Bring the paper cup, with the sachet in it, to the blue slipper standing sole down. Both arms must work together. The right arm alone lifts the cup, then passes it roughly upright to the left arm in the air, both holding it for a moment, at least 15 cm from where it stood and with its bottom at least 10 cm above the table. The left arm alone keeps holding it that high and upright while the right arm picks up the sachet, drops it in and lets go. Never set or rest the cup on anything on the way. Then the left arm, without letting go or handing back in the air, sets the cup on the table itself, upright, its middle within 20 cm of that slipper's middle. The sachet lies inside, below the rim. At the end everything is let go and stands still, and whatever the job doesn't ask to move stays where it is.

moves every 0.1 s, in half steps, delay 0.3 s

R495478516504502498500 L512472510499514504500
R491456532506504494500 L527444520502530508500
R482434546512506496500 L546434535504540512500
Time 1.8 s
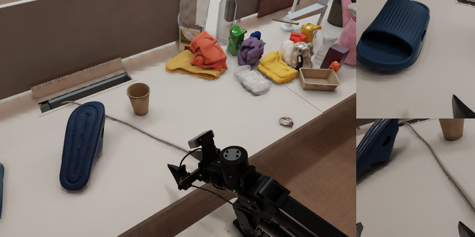C547 R500654354426534559567529568088 L389657289462540583583476550087

R477432549515506495500 L561446542502544511500
R478448552513506494500 L561458545502540511500
R478456552512506496500 L558458546505536511500
R482466538511504498500 L543466536504526508500
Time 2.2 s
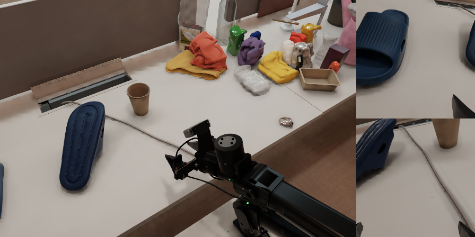C547 R498648359430537561571524566088 L395649293475539589591479535087

R481470540511504498500 L542466535506524509500
R478476548509504497500 L549466542506528509500
R481478543508504498500 L545468537507524507500
R481482543510504499500 L547468538508524506500
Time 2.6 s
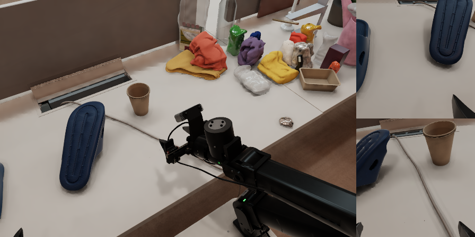C547 R494643368434537565574518565088 L406644300494538592597482513087

R478486548511504498500 L552468544507528507500
R480488544509504497500 L547470541507526507500
R480488544511504498500 L550468540508526506500
R478496548509504497500 L558468543508528506500
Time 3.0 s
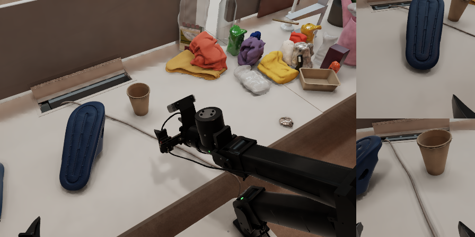C547 R491642376437538568576514564088 L415640307509537593599485497087

R480498544508502498500 L555470541509528504500
R483500544508502498500 L555470541509528504500
R480504544508502498500 L560470544509530504500
R481504540508502498500 L557470540509528504500
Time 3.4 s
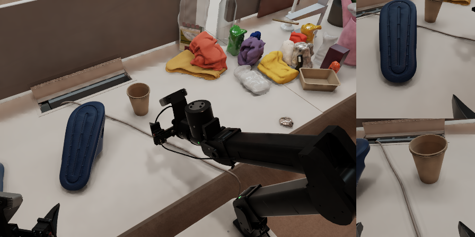C547 R487644385440538570578508562088 L426636316525536590597488478087

R484506539508504498500 L557472540509528504500
R486512543508504498500 L561472542509528504500
R488512540508504498500 L559474541509528504500
R492500523507502500500 L535480523508518503500
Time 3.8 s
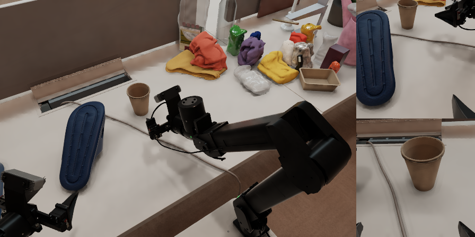C547 R484647393442538572579505561088 L437633324540534585592490461087

R491496521507502500500 L529482517506516502500
R493502522507502500500 L533482519506516502500
R496504521507502500500 L533484519506516502500
R495500518506502502500 L528484516507514500500
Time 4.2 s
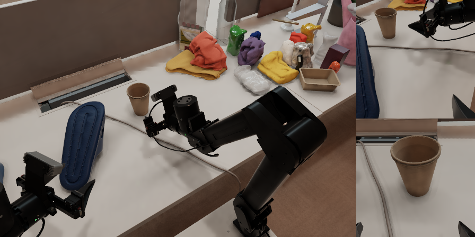C547 R482650397444538574580502560088 L444631329549533581587493451087

R493496517 L523484513507512500500
R496496514504502501500 L521484512507510500500
R497496512 L518486509506510502500
R497498512 L518486509504510501500
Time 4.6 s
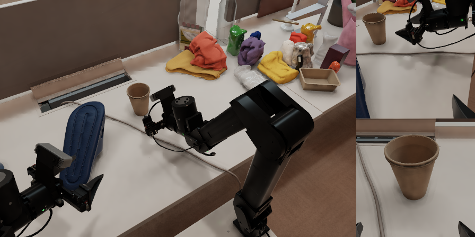C547 R481653400445537575581500559088 L449630332555532577583494444087

R497498512504500501500 L518488509504508501500
R497494508 L514492504503506499500
R496492502 L504494501
R497494498502498501500 L500494500502502501500
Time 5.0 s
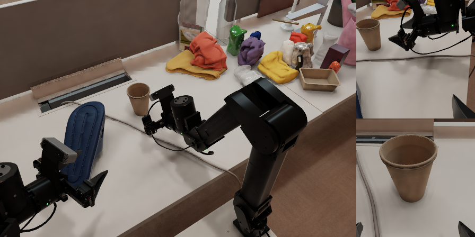C547 R481654402446537575581499559088 L451628335558531575580495440087

R497496498 L503494499
R497496498 L503494499
R497496498 L500494500
R497496498 L499494502
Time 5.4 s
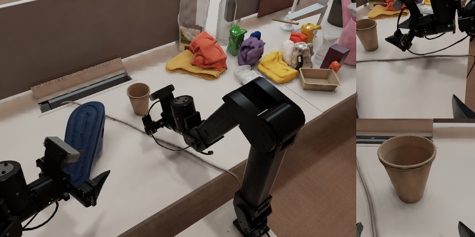C547 R481654403446537576581499558088 L452628335559531574579495439087

R498496499 L502494501
R498496499 L502494501
R498496499 L502492501
R498496499 L500492500
R498496499 L500494500
R498496499 L502494501
L502494501
L500494500
L499494502
L500494500
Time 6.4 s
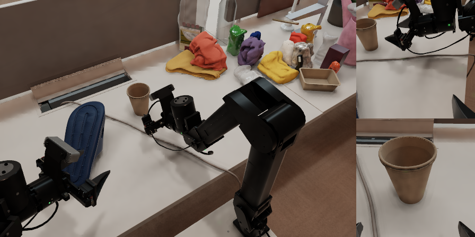C547 R481654403445536576581499559088 L452628335559531574579495439087

L502494501
L502494501
L502494501
L502494501
L502494501
L500494500
L500496500
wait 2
L500496500
hold
R480502523
R460506546
R457506551
R460506553
R459508559
R466510547
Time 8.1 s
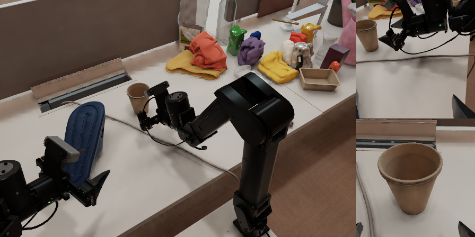C547 R476654408445536575580499560088 L452628335559531574579495439087

R471512541
R469510544
R477510535
R488508521
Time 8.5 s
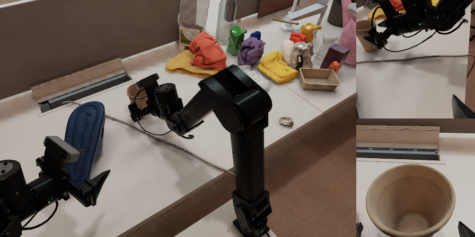C547 R468654418444535575580499560088 L452628335559531574579495439087

R496508509497500498475
R501506506497502498475
R502506504498502499485
R503508502498502499486
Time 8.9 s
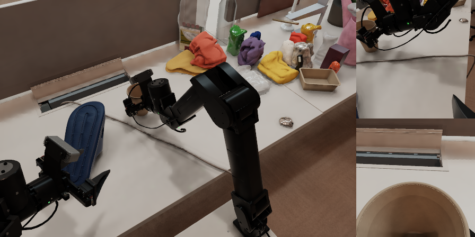C547 R464655423444535575580499560083 L452628335560531574579495439087

R503506502498502499486
R503506502
R503506502
R503480502
R503454502
R502420497
R502400489
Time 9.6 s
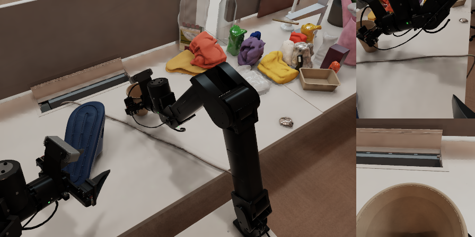C547 R464655423445536575580499560078 L452628335560531574579495439087

R502438489
R502482497
R504510501
R503504502
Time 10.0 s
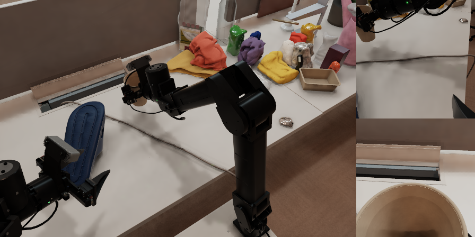C547 R463638422444534575580499560078 L452628335560531574579495439087

R503502502
hold
hold
R503502502
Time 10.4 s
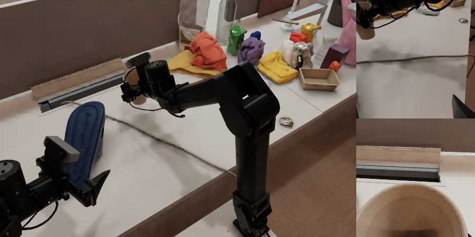C547 R463639422444536575580499560078 L452628335560531574579495439087

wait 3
R497496491500496500490
R486484462498486499490
R476468420498470499490
R466454377498454499490
R469452348499444497490
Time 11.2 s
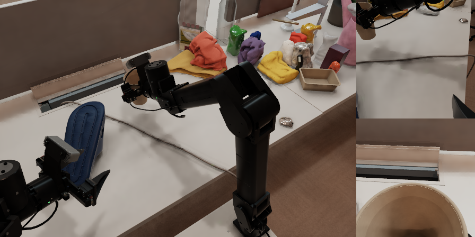C547 R464639421445537574580499560078 L452628335560531574579495439087

R479458325499436497490
R491464314498434499490
R503474313498434499490
R515482325500438500490
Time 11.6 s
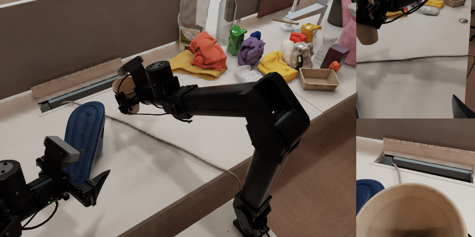C547 R458629393423537552556499583078 L452628335560531574579495439087

R523492350499446502490
R522498383499458502490
R515502423500472500490
R507504464500486500490
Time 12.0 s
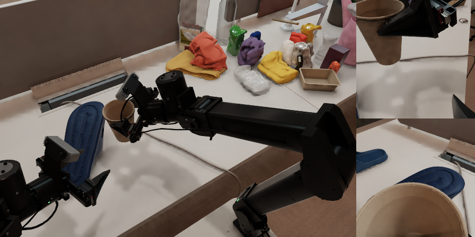C547 R460624364410536523525500597078 L452628335560531574579495439087

R502504487498494499490
R500502493
R499502494
R499500494
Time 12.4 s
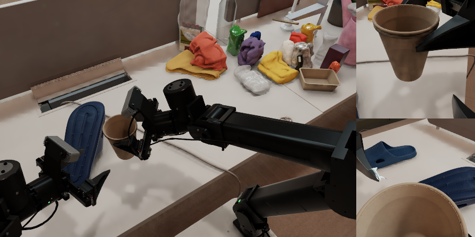C547 R462623352407536510511500599078 L452628335560531574579495439087

R499498494
R499498494
R499498494
R499498494
R499498494
R498498496
hold
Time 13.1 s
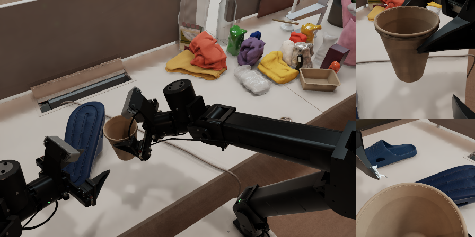C547 R463624352407536510510500599078 L452628335560531574579495439087

hold
hold
hold
hold
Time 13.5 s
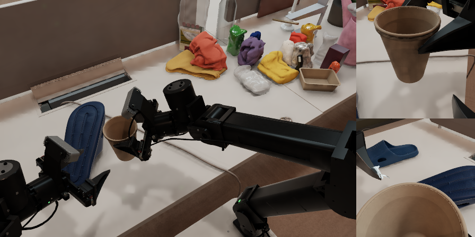C547 R462624352407536508509501600078 L452628335560531574579495439087

hold
L517514521
L534526544
L525522535
L522514539
L528512545
L525518538
L520512532
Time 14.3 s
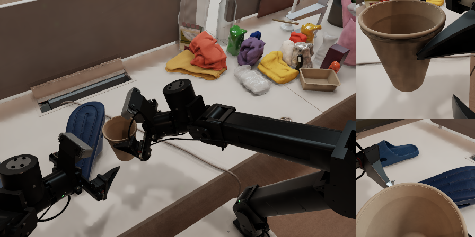C547 R462623352407536508509501600078 L457632341560531573578496438087

L518506531
L517506525
L513508520
L508506517
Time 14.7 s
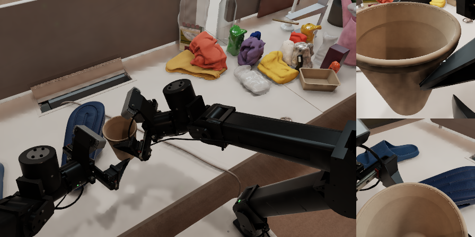C547 R462623352407536508509501600078 L462634347560531574578496438087

L506506513
L506504513
L507504514
L506504516498496499500
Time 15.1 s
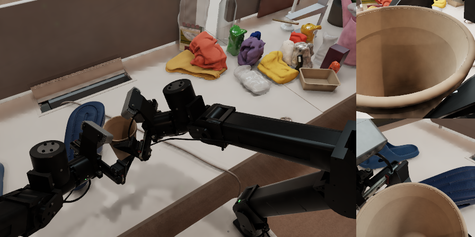C547 R462623352407536508509501600078 L464635351560531574578496438087

L507506512
L502504504498496499464
L500504500500498500464
L499504502500498500479
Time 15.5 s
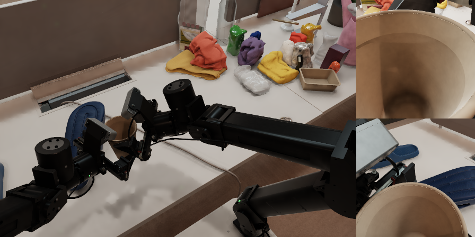C547 R462623352407536508509501600078 L466635353560531574579496438087

L497504501500498500489
L496504502500498500489
L496504502500498500489
L497504501
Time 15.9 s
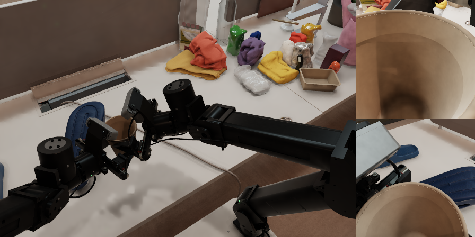C547 R462623352407536508509500600077 L467635353560531574578496438063

L497504501
L497504501
L497504501
L497504501
L497504501
L497504501
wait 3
R500500500500500500514
R500500500500500500512
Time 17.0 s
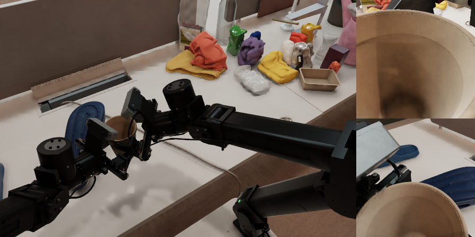C547 R462623352407536508509500600077 L467635353560530574579496438063

R500500500500500500508
hold
hold
hold
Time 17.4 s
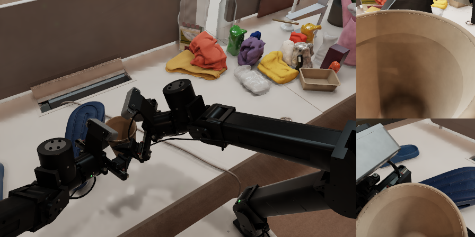C547 R462623351407536508509500600087 L466635353560531574579496438063

R530494498
R557488497
R568470492
R567456489
R548434489499496497484
R529426488498494496484
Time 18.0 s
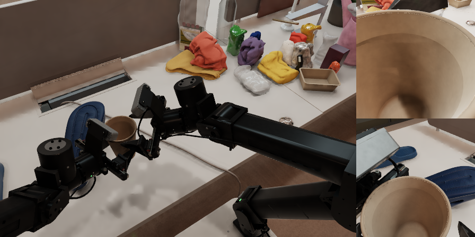C547 R469620352407535509510500599087 L466635353560531574579496439063

R514460493497498498492
R505494496
R503510499
R502508501
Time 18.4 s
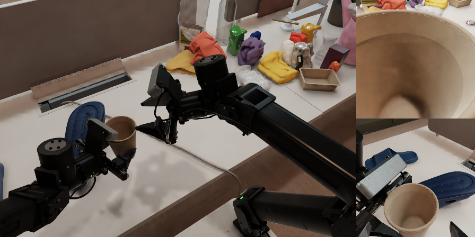C547 R477606351406534508509499600072 L466635353560531574579496439063

R500508500
R501506498
R501506498
R500506500
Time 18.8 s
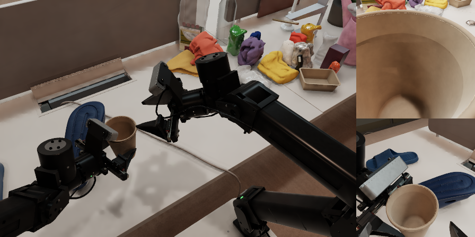C547 R478606351407535508509500600072 L466635353560531574579496439063

R500506500
R500506500
R501506498
R501506498
R500506500
R500506500
R498506499
R499506497
R500504500
R500504500
R500504500
R500504500
R500504500
R500504500
R500504500
R500504500
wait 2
R502506508499504497500
R510512533498512496500
R521524569496526492500
R537536601493540488500
R556548626491552485500
R581556642490562482500
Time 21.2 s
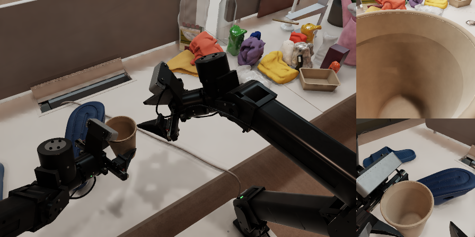C547 R479608354408537512514502599072 L466635353560531574579496439063

R612564650488570482500
R642572648486576481500
R671576637483578482500
R695578614480580482500
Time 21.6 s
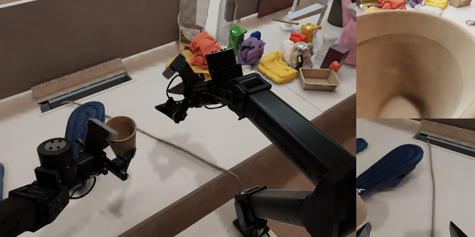C547 R492619378422548539547506588072 L466635353560531574579496439063

R711580587479582484500
R718578555479580484500
R719574524478576486500
R707570498479570488500
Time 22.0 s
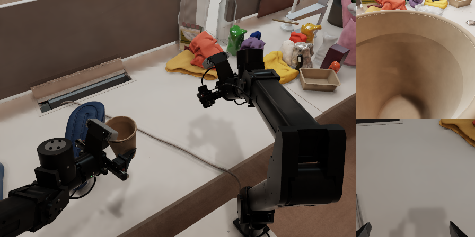C547 R527635402457564564586507551072 L466635353560531574579496439063

R686562476482564491500
R660552464484556492500
R630542459486546493500
R595532465489534495500
